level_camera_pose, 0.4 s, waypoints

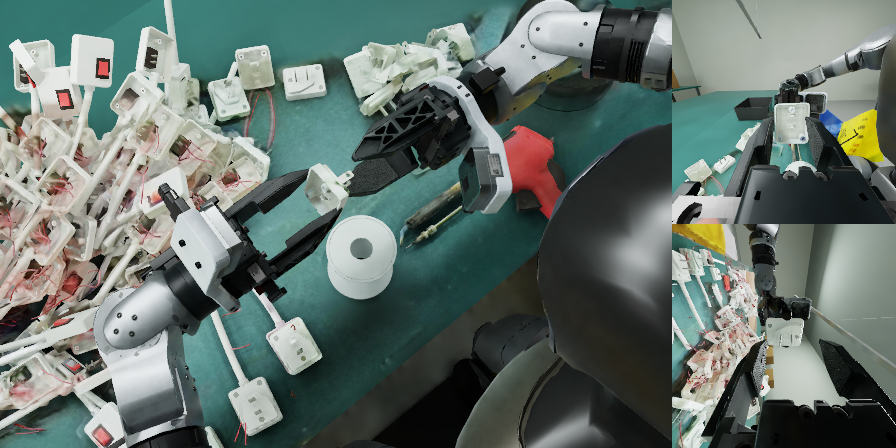R 12 574 246, -79 -17 -59, 16 -98 8, 57. L -21 570 223, 80 -12 59, 60 2 -80, 34. Camera 770, -1 94 33, 100 1 0
R503643312421483441516402508057 L495643306580488559560502420034

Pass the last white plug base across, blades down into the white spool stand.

R508645315421484441514401508058 L497646306581509558558503418028
